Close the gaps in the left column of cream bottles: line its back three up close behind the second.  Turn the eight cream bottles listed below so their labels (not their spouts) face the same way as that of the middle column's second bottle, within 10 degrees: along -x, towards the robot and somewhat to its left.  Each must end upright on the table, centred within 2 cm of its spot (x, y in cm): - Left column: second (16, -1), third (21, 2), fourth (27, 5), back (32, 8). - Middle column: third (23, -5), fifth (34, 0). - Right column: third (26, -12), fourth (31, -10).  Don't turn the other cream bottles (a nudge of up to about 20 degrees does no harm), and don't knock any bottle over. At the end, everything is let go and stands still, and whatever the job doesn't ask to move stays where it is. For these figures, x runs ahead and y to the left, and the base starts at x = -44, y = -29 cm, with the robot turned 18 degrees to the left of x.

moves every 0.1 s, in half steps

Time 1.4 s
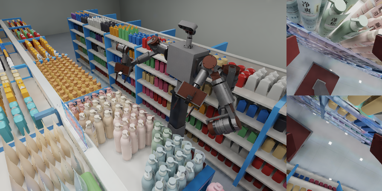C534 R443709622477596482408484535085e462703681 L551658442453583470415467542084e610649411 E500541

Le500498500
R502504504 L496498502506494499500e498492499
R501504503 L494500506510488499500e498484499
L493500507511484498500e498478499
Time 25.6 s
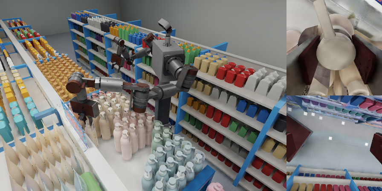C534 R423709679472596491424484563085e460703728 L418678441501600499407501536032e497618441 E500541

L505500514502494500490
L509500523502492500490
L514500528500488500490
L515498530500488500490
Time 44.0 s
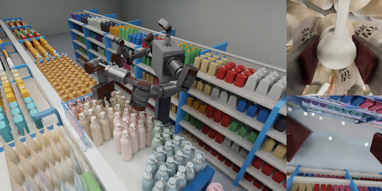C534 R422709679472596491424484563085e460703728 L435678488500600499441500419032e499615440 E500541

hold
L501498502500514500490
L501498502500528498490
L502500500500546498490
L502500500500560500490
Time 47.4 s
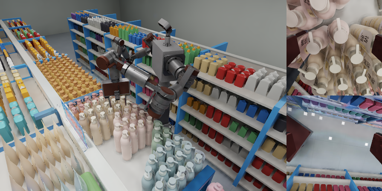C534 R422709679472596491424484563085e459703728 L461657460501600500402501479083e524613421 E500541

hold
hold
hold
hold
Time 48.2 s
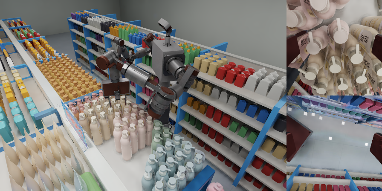C534 R422709679472596491424484563085e459703728 L461657460501600500402501479083e524613421 E500541

done
